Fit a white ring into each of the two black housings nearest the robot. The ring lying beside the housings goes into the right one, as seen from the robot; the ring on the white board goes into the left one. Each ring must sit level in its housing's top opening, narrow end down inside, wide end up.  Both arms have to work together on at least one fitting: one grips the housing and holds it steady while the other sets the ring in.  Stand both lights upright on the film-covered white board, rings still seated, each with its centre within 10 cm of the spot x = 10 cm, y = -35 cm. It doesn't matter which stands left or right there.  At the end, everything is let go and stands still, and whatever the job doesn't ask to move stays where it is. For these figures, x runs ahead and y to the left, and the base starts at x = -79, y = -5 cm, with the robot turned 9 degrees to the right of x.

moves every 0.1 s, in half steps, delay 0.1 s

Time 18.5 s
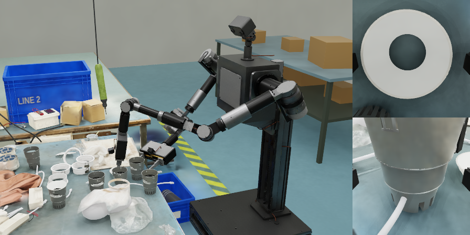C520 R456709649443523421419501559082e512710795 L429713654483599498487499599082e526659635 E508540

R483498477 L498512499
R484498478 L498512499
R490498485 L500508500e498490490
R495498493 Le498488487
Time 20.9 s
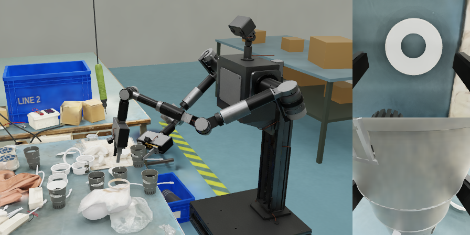C520 R453697652443524421419501559060e502705797 L430703653484598495469500595065e524653636 E508540

L503514504
hold
hold
hold
L496510503500494500518
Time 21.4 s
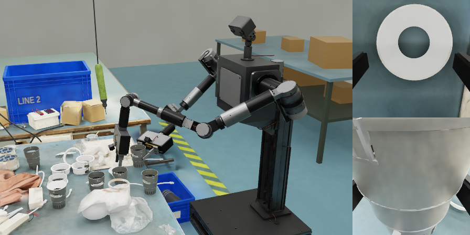C520 R453697653443524421419501559060e502705797 L430708654484599495470500595065e525658638 E508540

L492522502500490500518
L490526502498488499505
L491526500498488499500
L495514502500494500500e497492494
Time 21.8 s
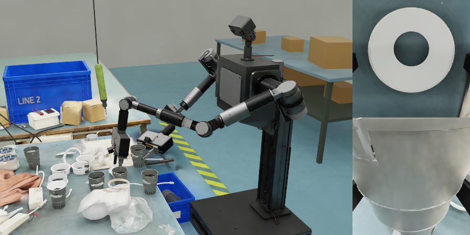C520 R453697653443524421419501559060e502705797 L428713654485599494462500593083e525657639 E508540

L497514501e499494486
L496516495
L499514497
L501506498
